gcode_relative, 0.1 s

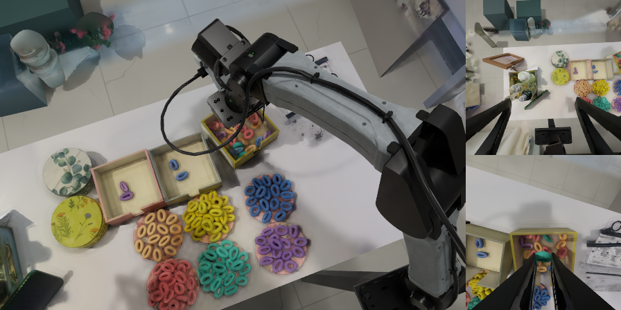R 432 -105 85, 21 9 -97, 29 -96 -2, 24. L 279 350 320, 48 -1 -88, -3 -100 -1, 98. Camera 150 -4 759, 28 -10 -96, -35 -94 0

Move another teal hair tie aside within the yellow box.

T1 G91 G1 X3.7 Y0.4 Z-7.2 A0.2 B-0.4 C0.0 S20.2
T2 G91 G1 X0.0 Y0.0 Z0.0 A0.0 B0.0 C0.0 S98.2
